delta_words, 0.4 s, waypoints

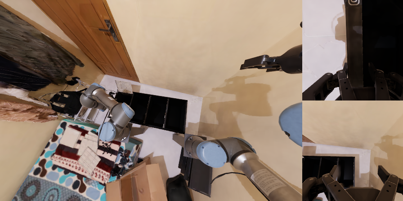R 391 322 238, 8 87 48, 98 1 -18, 88. L -733 1305 488, 5 99 15, 98 -2 -22, 48. Camera 1598, -9 94 33, 100 10 0

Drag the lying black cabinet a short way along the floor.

L left 1 down 1 near 1 tipaway 0
